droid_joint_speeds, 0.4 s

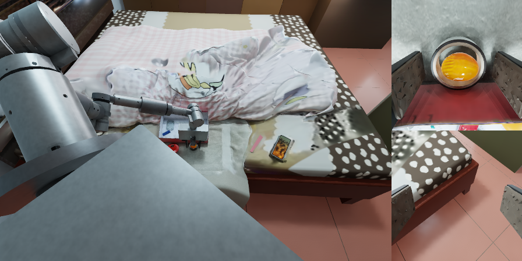R joints 113 -101 -66 -78 10 51 -5, 729 -409 272, 74 -1 -68, -1 -100 0, 78. L joints 69 85 -55 -62 -37 63 107, 482 437 23, -1 0 -100, -64 77 1, 63. Torso joints 199. Base. Head 42 53. Camera 68 41 914, 45 41 -80, 67 -74 0

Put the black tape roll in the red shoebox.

[0.00, 0.00, 0.00, 0.00, 0.00, 0.00, 0.00, 0.00, -0.02, 0.03, 0.01, 0.07, 0.00, -0.04, 0.02, 0.47, 0.000, 0.000, 0.000, 0.000, 0.00, 0.00]
